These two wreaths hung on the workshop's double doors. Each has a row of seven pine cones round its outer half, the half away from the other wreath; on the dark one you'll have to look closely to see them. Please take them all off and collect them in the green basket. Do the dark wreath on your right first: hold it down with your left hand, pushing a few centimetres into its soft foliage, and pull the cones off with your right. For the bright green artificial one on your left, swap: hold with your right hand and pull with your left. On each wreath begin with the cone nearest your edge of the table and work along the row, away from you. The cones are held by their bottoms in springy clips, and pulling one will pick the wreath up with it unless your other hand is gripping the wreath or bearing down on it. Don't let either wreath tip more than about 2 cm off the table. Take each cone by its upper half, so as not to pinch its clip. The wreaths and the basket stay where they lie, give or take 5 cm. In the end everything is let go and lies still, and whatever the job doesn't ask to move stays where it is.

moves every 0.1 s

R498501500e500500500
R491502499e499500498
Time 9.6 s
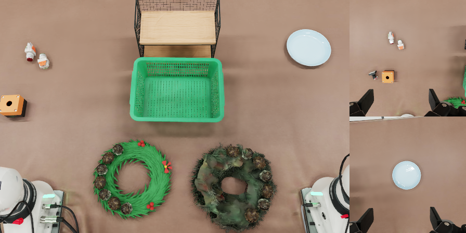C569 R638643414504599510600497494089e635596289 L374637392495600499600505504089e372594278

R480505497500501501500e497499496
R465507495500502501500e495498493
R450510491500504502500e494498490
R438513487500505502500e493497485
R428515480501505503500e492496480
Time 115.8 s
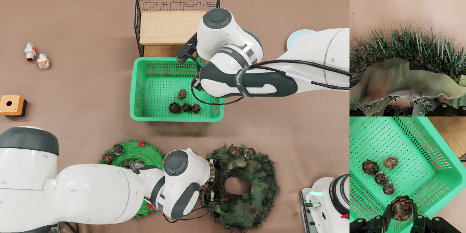C569 R525727363502600503565497576037e603604292 L541756280545589498503500600089e434622260

R473561517499496504490 L489516501500500504500
R476561511498496504490 L489516502500500504500
R480559507498497503490 L489516502500500504500
R483549505497497503490 L489516502500500504500
R485543503497498503490 L489516502500500504500
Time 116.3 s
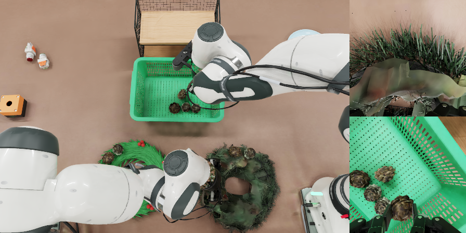C569 R522743367500600505563496577037e595611298 L541756280545589498503500600089e434622260

R486538501497498503490 L489516502500500504500
R487535500497498502490 L489516501500500504500
R488534499497498502490 L489516502500500504500
R488532499497498502490 L489516502500500504500
R488531500497498502490 L489516501500500504500
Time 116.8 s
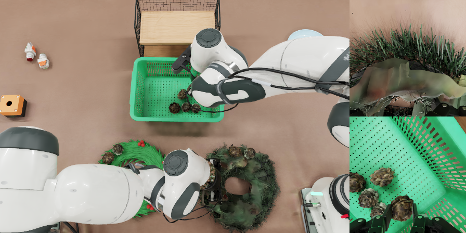C569 R521749368500600505563496578037e592614300 L541756280545589498503500600089e434622260

R489528500497498502490 L489516502500500504500
R491526498496499502515 L489516502500500504500
R493524496495499501515 L489516501500500504500
R495523494495499500515 L489516501500500504500
R494522494495498500511 L489516502500500504500
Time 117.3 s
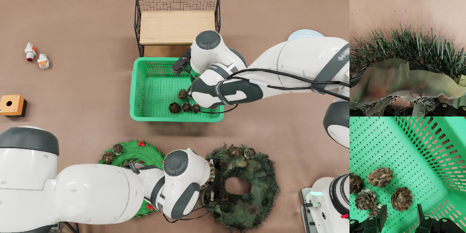C569 R522751368500600505563496577052e591615300 L541756280545589498503500600089e434622260

R494521494495498500500 L489516502500500504500
R493520495495498501500 L489516502500500504500
R493519495495498501500 L489516502500500504500
R493519496495498501500 L489516502500500504500
R493519496495498501500 L489516501500500504500
R493519495495499501500 L489516501500500504500
R492519495495499501500 L489516502500500504500
R492519495495499501500 L489516502500500504500
R492519495495499501500 L489516501500500504500
R492519495495498501500 L489516501500500504500
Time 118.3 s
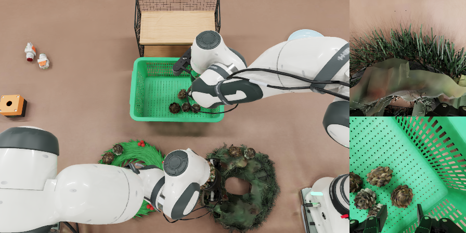C569 R522752367500600504563497578052e591615301 L541756280545589498503500600089e434622260

R492519495496498501500 L489516502500500504500
R493518497496499501500 L489516502500500504500
R494515498497499501500 L489516501500500504500
R494513498497499501500 L489516501500500504500
R495512498 L489516502500500504500
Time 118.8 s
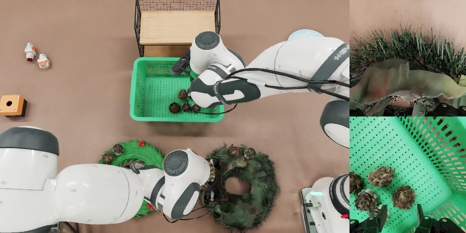C569 R521753367500600503563498578052e590616301 L541756280545589498503500600089e434622260

R495513497497499501500 L489516502500500504500
R495513497497499501500 L489516502500500504500
R495513497497499501500 L489516501500500504500
R495513497497499500500 L489516502500500504500
R495513497 L489516502500500504500
R496512498 L489516501500500504500
R496510499 L489516502500500504500
R497508499 L489516502500500504500
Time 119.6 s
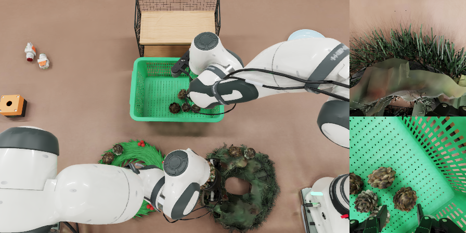C569 R521755367500600502562498578052e589617302 L541756280545589498503500600089e434622260

R497507499 L489516501500500504500
R497507498 L489516501500500504500
R497507498 L489516502500500504500
R498507498 L489516502500500504500
R498507498 L489516501500500504500
R498508498 L489516501500500504500
R498508498 L489516502500500504500
R497508498 L489516502500500504500
R497507498 L489516501500500504500
R498494497498498501500 L489516501500500504500
R498480497498497501500 L489516502500500504500
R501461493498493501500 L489516502500500504500
R504444489498489500500 L489516501500500504500
R513436479498485500500 L489516501500500504500
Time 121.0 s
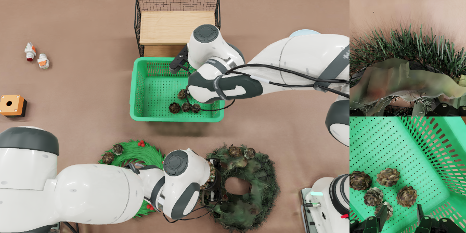C569 R519745367499600501557500582052e593613300 L541756280545589498503500600089e434622260

R521435470499482500500 L489516502500500504500
R530450462500482499500 L489516502500500504500
R537465456501483499500 L489516501500500504500
R538479457501485498500 L489516501500500504500
R539489456501486498508 L489516502500500504500
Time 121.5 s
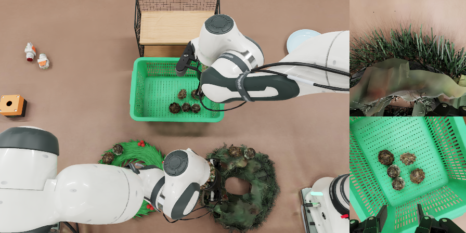C569 R526727356499600499541501591052e606602291 L541756280545589498503500600089e434622260

R539495455501486498508 L489516501500500504500
R536498458501487499508 L489516501500500504500
R536499457502489500505 L489516502500500504500
R535500457503491500500 L489516502500500504500
R534500458503492500500 L489516501500500504500
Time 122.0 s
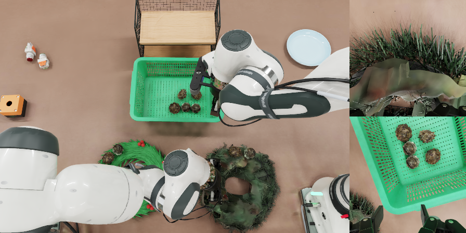C569 R537727342500600498530502596063e617597283 L541756280545589498503500600089e434622260

R534500457503494501500 L489516501500500504500
R534499456502496501500 L489516502500500504500
R533499458503497501500 L489516502500500504500
R533499457503498501508 L489516501500500504500
R533499456503499501508 L489516501500500504500
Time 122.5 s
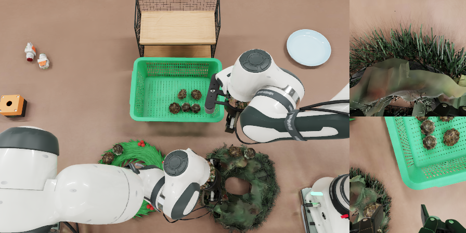C569 R547727328501600497525502597067e628594276 L541756280545589498503500600089e434622260

R532499458503500501508 L489516502500500504500
R532501457503500501505 L489516502500500504500
R532502457503500501500 L489516502500500504500
R531503459504500501500 L489516501500500504500
R528510463504500502500 L489516501500500504500
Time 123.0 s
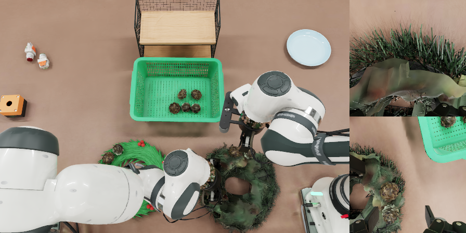C569 R557729313501600497525502597076e639594268 L541756280545589498503500600089e434622260

R524515468504500502500 L489516501500500504500
R521519473503500502500 L489516502500500504500
R517518478503500501500 L489516502500500504500
R511517485 L489516501500500504500
R506515490 L489516501500500504500
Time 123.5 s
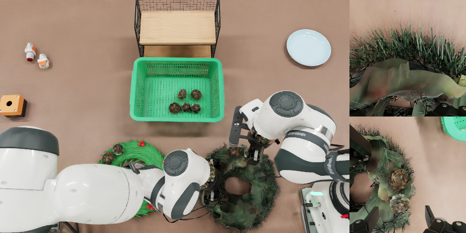C569 R563735306501600499525501597076e644594266 L541756280545589498503500600089e434622260

R503513494 L489516502500500504500
R501514496 L489516502500500504500
R501515496 L489516501500500504500
R500516496 L489516501500500504500
R500517496 L489516502500500504500
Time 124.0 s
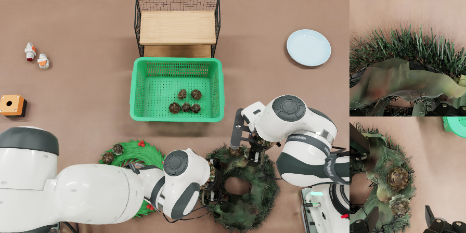C569 R564737306499600499525501597076e642594266 L541756280545589498503500600089e434622260

R500517496 L489516502500500504500
R500514496 L489516502500500504500
R500511496 L489516502500500504500
R500508496 L489516501500500504500
R500507496 L489516501500500504500
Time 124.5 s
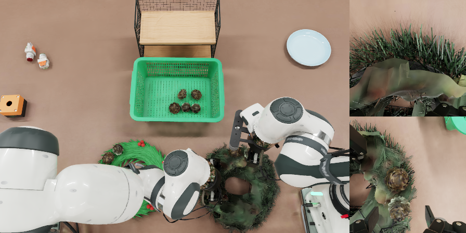C569 R564740305500600500525500597076e639594268 L541756280545589498503500600089e434622260

R500506496 L489516502500500504500
R501505497 L489516502500500504500
R501504498 L489516501500500504500
R501504498 L489516501500500504500
R501504498 L489516501500500504500
R501504498 L489516502500500504500
R501504498 L489516502500500504500
R501504498 L489516501500500504500
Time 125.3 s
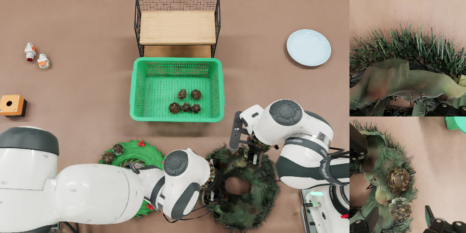C569 R564741305500600500525500597076e639594268 L541756280545589498503500600089e434622260

R501503498 L489516501500500504500
R501502500 L489516502500500504500
L489516502500500504500
L489516502500500504500
L489516501500500504500
L489516501500500504500
